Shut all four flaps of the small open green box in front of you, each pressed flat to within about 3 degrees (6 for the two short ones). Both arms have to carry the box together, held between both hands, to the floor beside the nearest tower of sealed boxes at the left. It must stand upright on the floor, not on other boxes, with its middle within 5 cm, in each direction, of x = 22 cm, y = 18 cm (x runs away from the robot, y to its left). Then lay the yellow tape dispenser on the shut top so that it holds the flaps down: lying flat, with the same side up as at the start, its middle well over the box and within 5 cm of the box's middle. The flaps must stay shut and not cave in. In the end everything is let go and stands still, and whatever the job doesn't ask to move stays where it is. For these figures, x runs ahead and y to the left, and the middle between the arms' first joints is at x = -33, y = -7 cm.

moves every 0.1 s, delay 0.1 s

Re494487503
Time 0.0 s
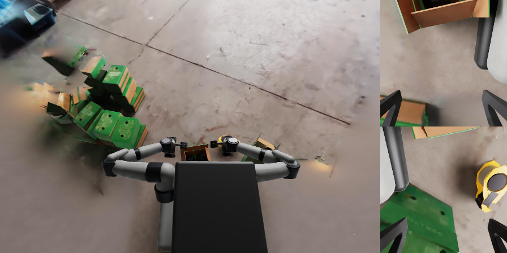C562 R559803364502600502502498600089e610713309 L468804363501600499497499400089e411716312

Re487473506
R500496505e483467507
R500491511504499499500e480467508
R499493509503499499500e479468507
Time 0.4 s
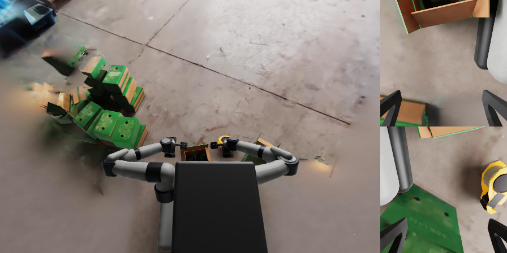C562 R559804362502600500503500600089e605705311 L468804363501600499497499400089e411716312

R500494507e477470508
R499497508503499500500e473469509
R502498508503500499500e469468509
R506497509503501498500e465466509
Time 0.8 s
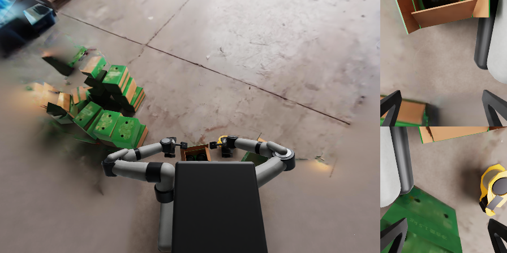C562 R558804362501600499501501600089e597695314 L468804363501600499497499400089e411716312

R506496509503501498500e462466508
R509496508503501498500e460467506
R509496507503502498500e458469506
R510495508503503498500e465476504
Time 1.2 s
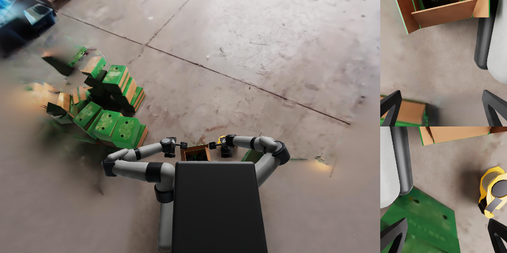C562 R557804362501600499500501600089e589688317 L468804363501600499497499400089e411716312

R508495508503502499500
R509497505502502499500
R508500502
R503499502
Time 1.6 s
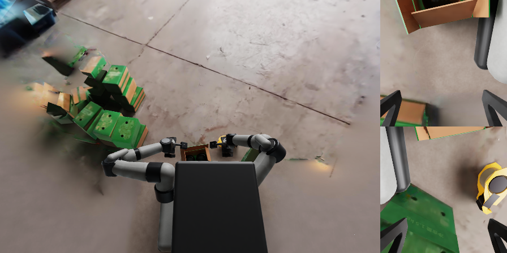C562 R559803364503600501501499600089e583684318 L468804363501600499497499400089e411716312

R501499502
hold
R502500500
hold
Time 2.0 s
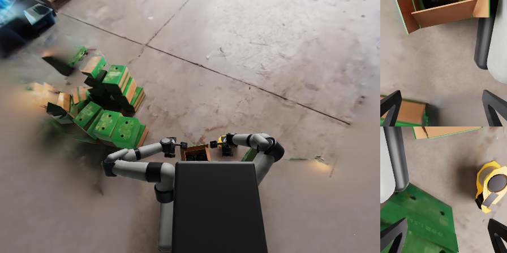C562 R559803364503600501501498600089e581683318 L468804363501600499497499400089e411716312

hold
hold
R488506495500498501490 L509506506498498499490
R475512490500496502490 L518512512497496498490
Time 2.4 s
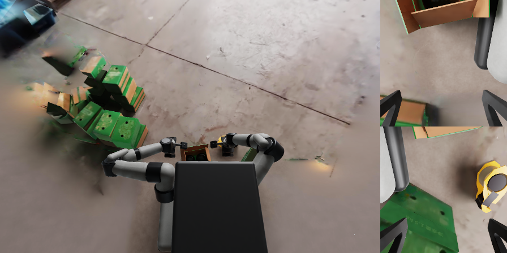C562 R558803365503600503501497600084e581684319 L469804364501600499497499400084e412718315

R470514486499495502495 L522513513497496497500
R467515484499495502489e508519515 L523514510495496496490
R466514486500495502489e510523516 L522515512495494497490e514518524
R471515485499496503495 L521514511496495497495e515516522
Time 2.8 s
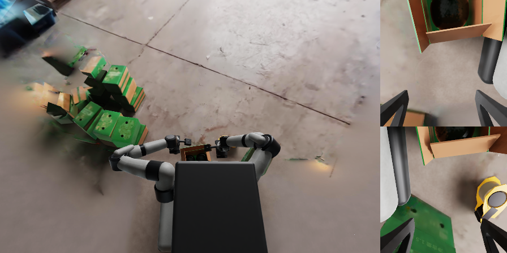C562 R545808360499600504494496600068e580688325 L477810369505600494505494400068e416726323

R475516485499496502489 L523512512497496497490
R470514486499495502489 L521512514497495497489
R467512486499494503495 L520513511497496497495
R479507491499496502500e502516510 L513509503497498498500
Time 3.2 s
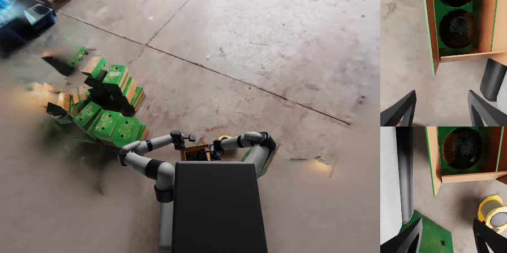C562 R537814357498600504490496599056e580694330 L484814375508599492510491401057e421732329

R485506491499498501489e504515507 L511506504497498499489
R485506492499498502489 L509506506497497499489
R486507492499498501495 L511506505498497498495
R485504495500497501500 L509506502498498499500
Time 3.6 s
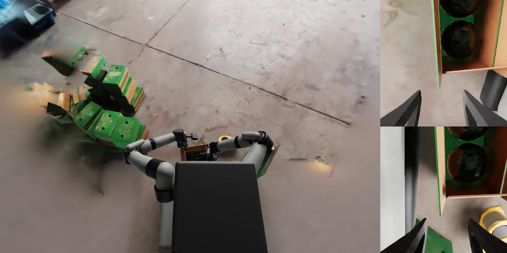C562 R531817353496600502487497599045e579699334 L489816377511599490513488402045e425736333

R487503496 L507506502
R490502497 L505504502498499499500
R491502497500499501500e503509503 L504503501
R492501498e504508502 L503503502
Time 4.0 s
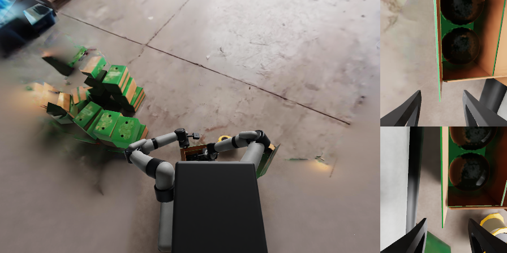C562 R527818352496600502485497599045e578702336 L491818378511599488514487402045e427739334

R493502496 L505503501499499499500
R494501497500499501500 L505503501
R492501498 L504503501499498499500
R493500499 L502502501
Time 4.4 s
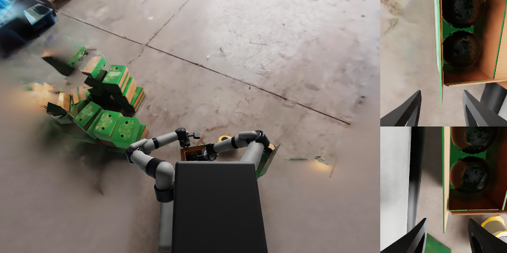C562 R526819351495600502484497599045e578704337 L493819379513598488515486402045e428740335

R495499499
R497499500
R497499500
R497499500
R497499500
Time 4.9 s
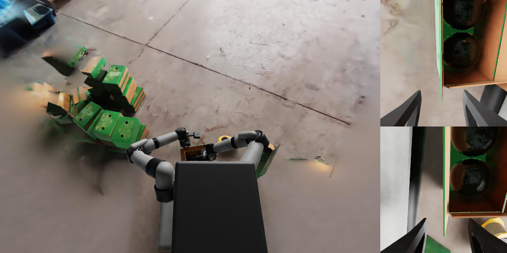C562 R526819351495600502484497599045e578704337 L493819379513598487515485402045e428740335

R498499500
hold
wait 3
R498507501 L503509500
R496515502 L506518499
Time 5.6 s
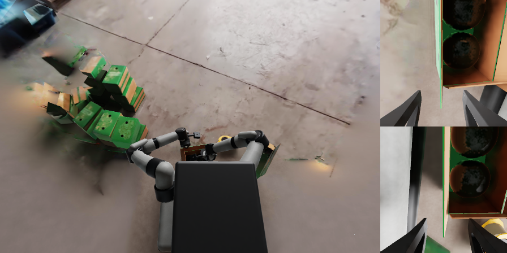C562 R525820351494600502484497599045e578705337 L493819379513598487516485402045e428741335

R498513503 L505514498
R499512503 L504512499
R500513503 L502513500
R500514502 L503514499
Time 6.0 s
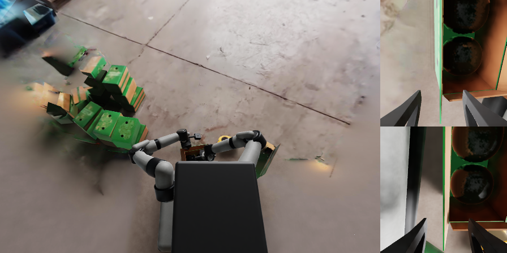C562 R523825351494600502484497599045e577710340 L494825379513598487517485403045e430745336

R501509501 L502509498
R501508502500500500495 L501507500500501500495
R502508503500500500495 L501507501501501501495
R502509502 L502507500
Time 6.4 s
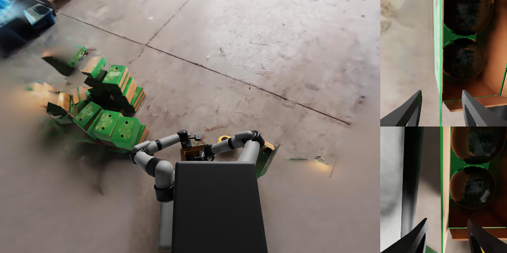C562 R523828352494600502484497599042e576712341 L495829378513598486517484403042e431747336

R501508500 L502506499
R501507500 L500506500
R501507501 L499506500
R502507502e503509501 L501506499
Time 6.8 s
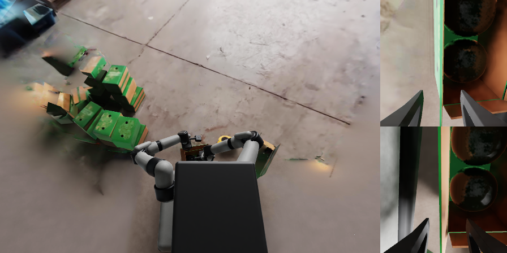C562 R523830352494600502484497599040e576715341 L495831377513598486518484403041e432748336

R502506501e504509500 L502505500
R502504500500501499460 L501503500501502500460
R503501501500501499460 L500501501501502500460
R502501501500500500475 L500500501501501500476
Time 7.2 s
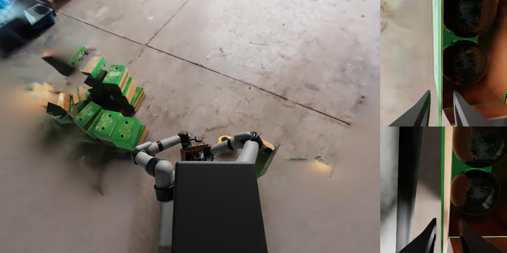C562 R522832351494600502483497598004e576717342 L496832377513598486517484403004e432749335

R502500501
R503501500
R503501500
R502501500
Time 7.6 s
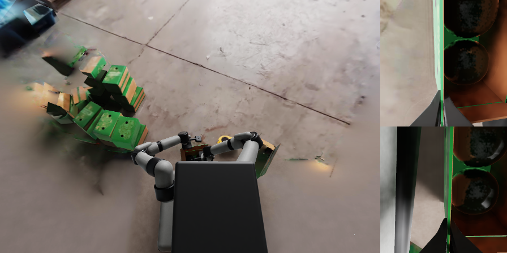C562 R522832352494600502483497598002e576717342 L495832377513598486517484403002e432749335

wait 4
R500499502 L500499503
R500497503 L500498504
R500497503 L501496504
R500497503 L501496504
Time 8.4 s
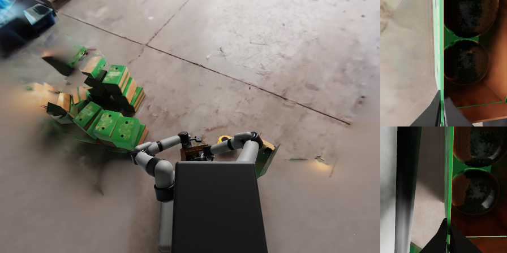C562 R522832352493600502483497598002e576717342 L495832377513598486517484403002e432749335

R500496503 L501495505
R499495504 L501495505
R498493505 L501493506
R497493506 L501492507
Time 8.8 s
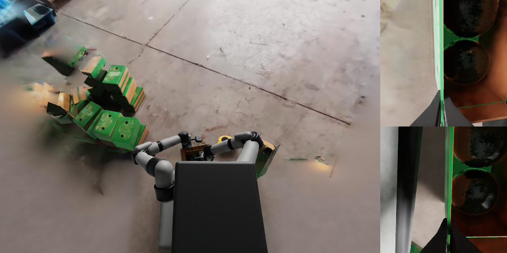C562 R523832352494600500483499599002e576716342 L496832377513598486516484403002e432749336

R496492508502501500498 L501491508
R495491507 L500490509500502500499
R492490509502504500498 L499490513500505500499
R490490511502506500498 L498490516501506500499
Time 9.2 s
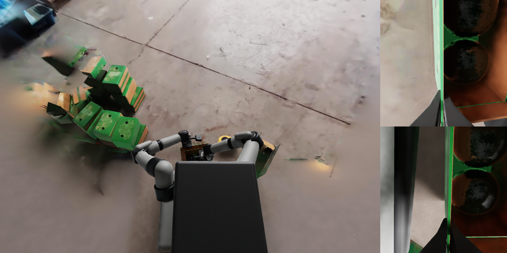C562 R522829354494600500486499599002e576716342 L496830380512598485513483402002e433747337

R486493514502508500498 L496491522501508500499
R483496515501510500498 L496493525500510500499
R482498519502511500498 L494493529501511500499
R481498519502511500498 L495493529501511500499
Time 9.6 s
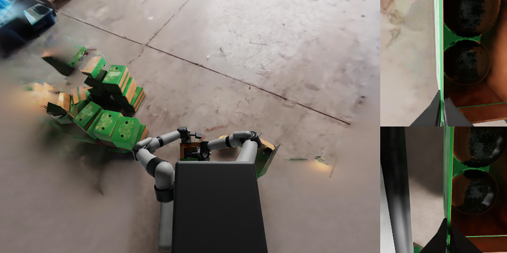C562 R516828359494600501500499600002e574720344 L494830388511598484499484401002e435743340

R481498517502510500498 L496495527501510500499
R482499516502510500498 L497495526501510500499
R485501514502508500498 L498496522500508500499
R487502512501507500498 L498496519500506500499
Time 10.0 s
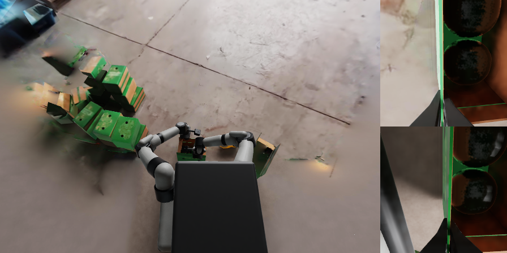C562 R511829364494600503513498599002e571725346 L493831396508598483486484402002e438742342

R491502507501504500498 L499498512501504500499
R494502504 L499499508
R497503501 L499500503
R499504500 L500503501
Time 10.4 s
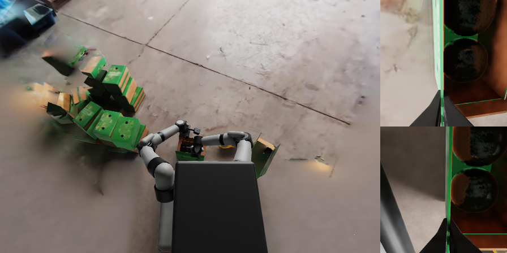C562 R509830365494600502519499598002e569728346 L492832399507598481482483403002e440742343

R501505499 L500504499
R501506499 L499505498
R500503500502500499538 L500501500501500500539
R500502500501500499538 L499500501500500500539
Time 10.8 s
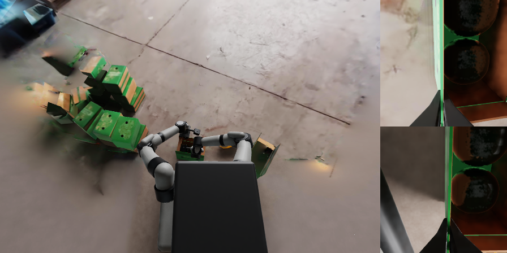C562 R509831365495600503519498598007e569729346 L492833398507598483481484403007e440743343

R500502499500500500528 L500499500500500500529
R498501498501500500508 L500499499500500500508
R498500498
R498500498
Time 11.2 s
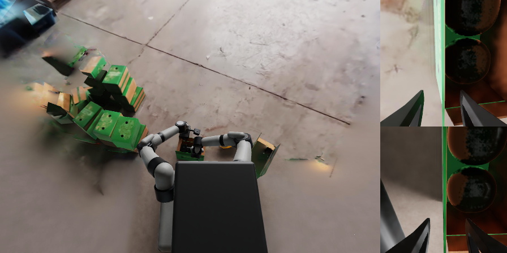C562 R509832366495600505520496598039e569729346 L492833399507598483481485403039e440743343

R498500498
R499485498 L500485503
R500470497 L499470506
R503468503502494501495 L494468503499495499494
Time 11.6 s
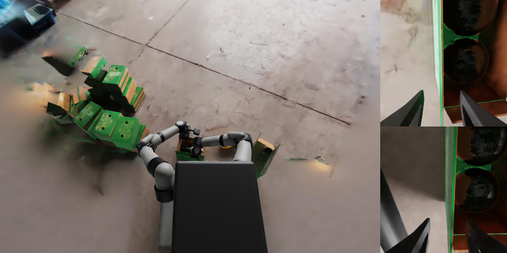C562 R508828362495600503518498598039e570726346 L492829399507598483480484403039e438741342

R509474514505489501495 L491473498498490497494
R513483515505486501489 L486485489497488497490
R514490512504484501492 L485492486497487497493
R514495513504484501490 L487497486497487497490
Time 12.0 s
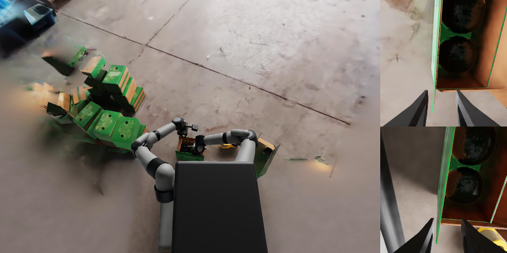C562 R511821367492599507502493600028e572717344 L489820398513598483492483402028e434736341

R512496513505485502494 L488501487497487496494
R512497512505485502490 L489502486497487496491
R512498511504485501493 L488502485497487497494
R511498511504486501492 L489502486497488497492
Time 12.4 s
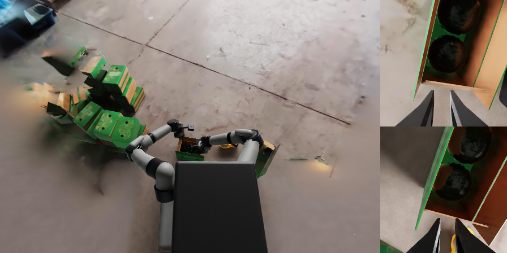C562 R516820371487599510477487596013e575710341 L484820392522596483511480403014e427737336

R510498511504488501500 L491502488497489497495
R511498510503491500500 L493502490497491497500
R507498507502495500500 L496501493498495498500
R505498506502496500494 L497501494499496499493
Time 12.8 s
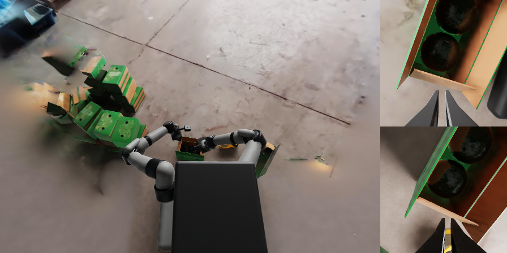C562 R518820374484598512465483592006e576707339 L481820389527595483521477405007e423738332

R505500506502495500494 L498500494499496499493
R507500506502496500500 L497501494498496499500
R506499506502496500500 L497501494498495499500
R506499505502495500500 L498501495499495498500
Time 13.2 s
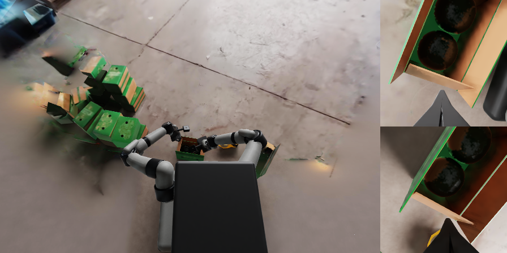C562 R520820375482598513458481589000e577706339 L480820387529594484526476407000e422738330

R506499506502496500500 L498501494499496498500
R506499505501497500500 L497501495498497499500
R504499504 L498501496
R504499503
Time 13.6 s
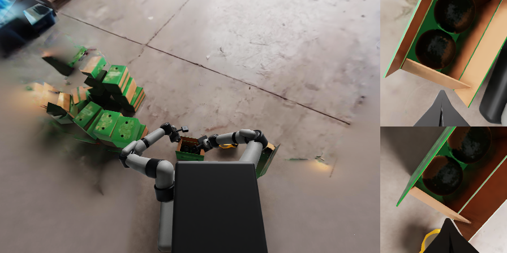C562 R520820376481597513454479587000e577706338 L479820386531594484529475408000e420738329

R503499502
R503499502
R503499502
R502500501
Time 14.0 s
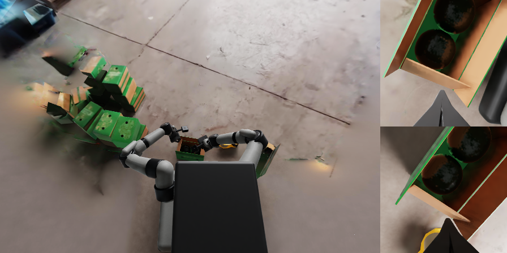C562 R521820377481597513454479586000e577706338 L479820386531594484529474408000e420738329

hold
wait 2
R502515501 L502514499
R503530501 L504528498
R501535498 L505532497
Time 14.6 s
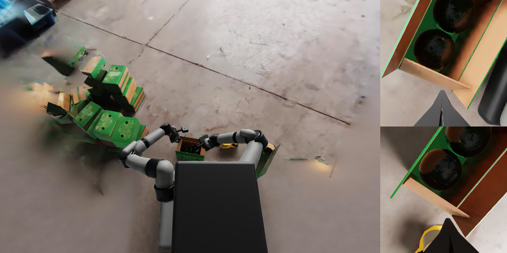C562 R524824380483597515455478587000e577708339 L479824385532593483530473408000e421741329

R489530494 L509529497
R484522499 L511523500
R484517500 L511519500
R488510499 L507513500
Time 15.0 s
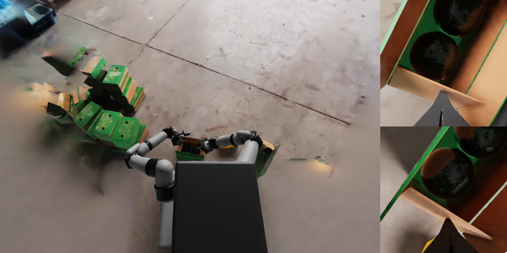C562 R522834378482598513454480587000e575716342 L482833384532593483530473409000e423746330

R489508501 L505511501
R489507503 L504511502
R489508502 L505511501
R489506502 L505510500
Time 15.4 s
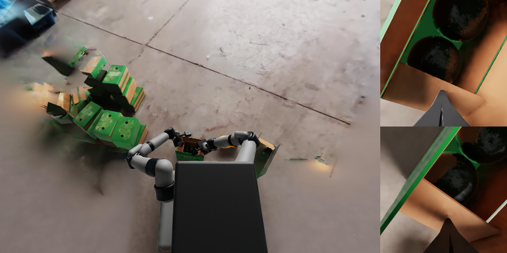C562 R520838378483598513454481587000e573720343 L484837384532593483530473409000e425750330

R490504502 L504508500
R491502502 L502507501
R492503502 L501507502
R493504502 L500508502
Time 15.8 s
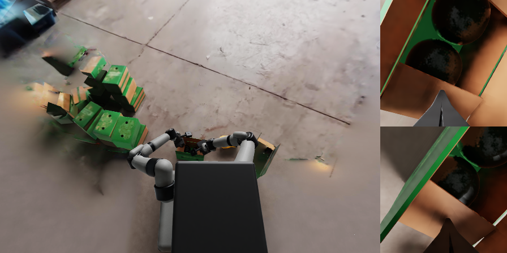C562 R519840378483598512454481587000e572722344 L485839384532593483530473409000e426751331

R493504502 L501508501
R493502502 L500507501
R493502502 L500504501
R493502502 L500503502
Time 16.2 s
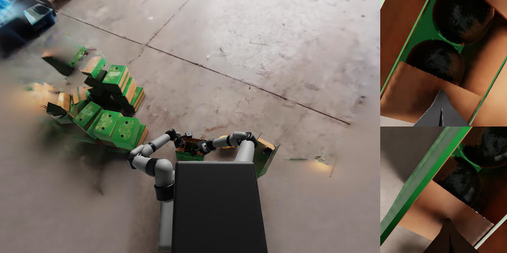C562 R519841378483598513454481587000e572722344 L485841384532593483530473409000e427751331

R493502502 L500502502
R493502502 L500502502
R493502502 L500502502
R493502502 L500502502
R493502502 L500502502
R493502502 L500502502
R493502502 L500502502
R493502502 L500502502
R493502502 L500502501
R493502502 L500502502
R493502502 L500502502
R493482500 L500482503
R492461498 L501461505
R489448485 L503448520
R494448478 L502447535
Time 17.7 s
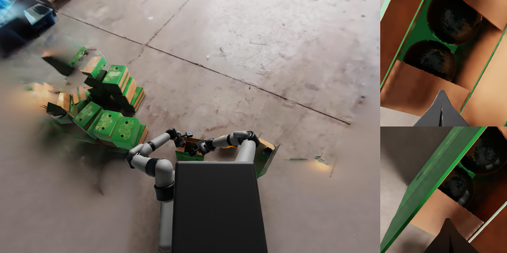C562 R517830375482597513453480586000e573716342 L486830385532593482529472408000e427748333

R492470467 L504469540
R492490467 L508490538
R496503462 L509501536
R495502471 L509500523
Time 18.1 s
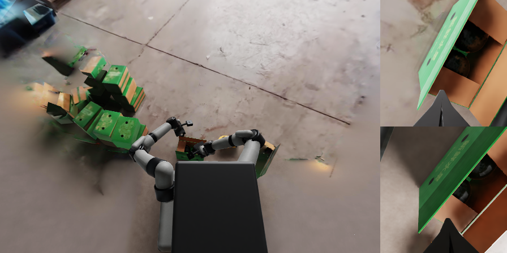C562 R514822362482597515453478586000e575708340 L488824400531593482531472409000e432743339

R495515486 L506511513
R497529495 L503524508
R501525509 L498521488
R500510524 L497512469
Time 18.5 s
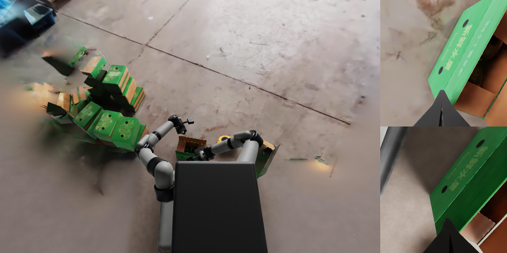C562 R515829360482597513455479587000e575713341 L489828404531594484530474408000e436746341

R501501527 L495503472
R498505523e502509502 L491509480
R496511517e501514503 L493515482
R498513515 L497516480
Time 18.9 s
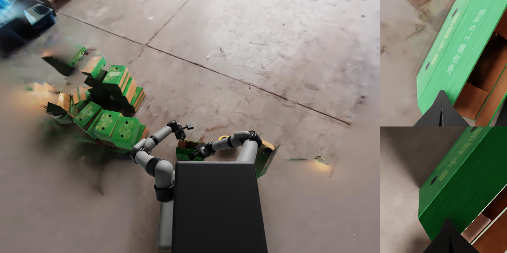C562 R517832369482597514454479586000e574716342 L487831395531594485530475408000e431748336

R498511510 L497513483
R494506505 L498507491
R493505503 L499507495
R493506503 L500508495
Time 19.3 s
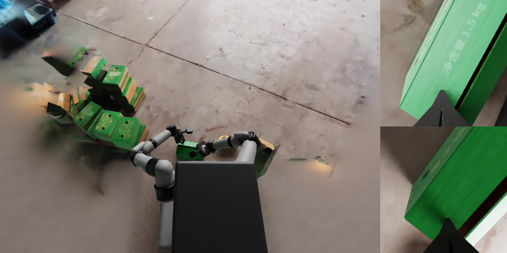C562 R519837373483598514454480587000e574720343 L486836390531594484530474408000e429750334

R494507503 L500508495
R493505503 L499508496
R493504503 L499506497
R493502502 L499505497
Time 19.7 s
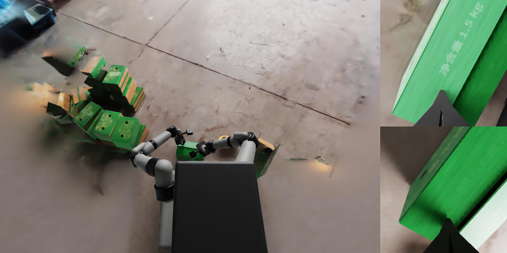C562 R519839375483598514454480587000e573722343 L487838388532593484530474408000e429751333

R493502500 L499506498
R493503500 L499506499
R493504500 L499506499
R493503500 L498505500
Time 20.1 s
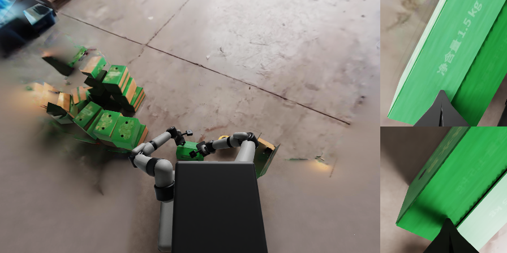C562 R519840375483598514454480587000e573723344 L486839388532593483530473408000e429752333

R493503500 L499503501
R494503500 L499503501
R494503500 L499503501
R493503500 L499503501
R494503500 L499503501
R494503499 L499503501
R493503500 L499502501
R494503500 L499502501
R494503500 L499503501
R494503499 L499503501
R494503500 L499503501
R493503500 L499502501
R500497508498499503518 L494497491503496501518
R507491516496500504518 L489491480505492500518
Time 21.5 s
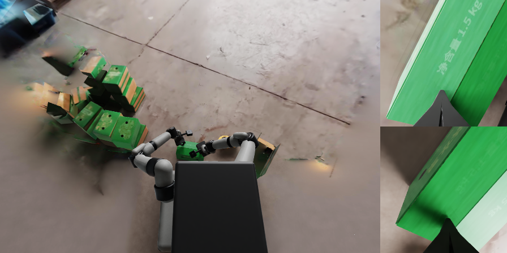C562 R519840375481597512453480586004e574722343 L486839387532594486531476408004e427752331

R507492513497501503514 L490494481502494500515
R510492513497502503526 L485497485503493501526
R506491513495501504525 L490493486505491500525
R507490516496502503513 L491495482503492500514
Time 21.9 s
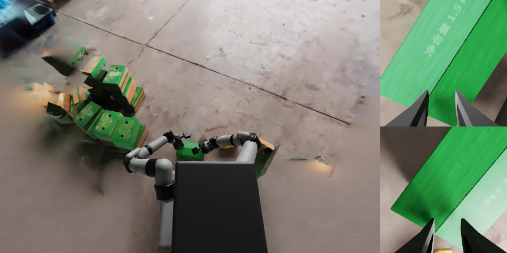C562 R522838379477597505454485588040e576721342 L483835381534594496541481411040e420752324

R506494513495502504514 L489501484504490501515
R503497510493502506513 L492500488506488500513
R502498508496502504508 L495502489504492500507
R501501502495502504513 L495504489503493500513
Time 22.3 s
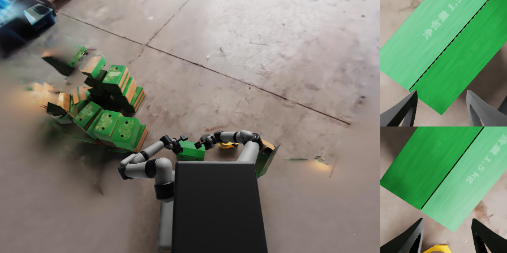C562 R526835385473596501456487589053e578721342 L480835377534594507552487416054e415753317

R499500502494502505512 L497501493505492500512
R501499506495503504506 L497501493504492500507
R500499503497502503500 L499501494502495499500
R497500502496501504512 L499500496503494499512
